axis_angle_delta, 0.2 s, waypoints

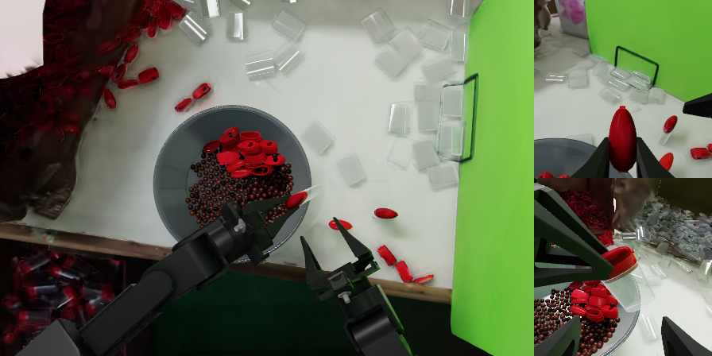R 537 -106 210, 87 45 -20, 48 -86 17, 56. L 581 -55 219, 49 -82 -29, -84 -53 8, 18. Camera 563 -22 1298, 6 0 -100, -2 -100 0

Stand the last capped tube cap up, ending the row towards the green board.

right position: 1.5 -0.5 -0.9; rotation: -0.97 -0.07 -0.21 9.0; gripper: 5.6
left position: 0.5 -1.1 0.1; rotation: 0.94 -0.02 -0.33 9.1; gripper: 0.3
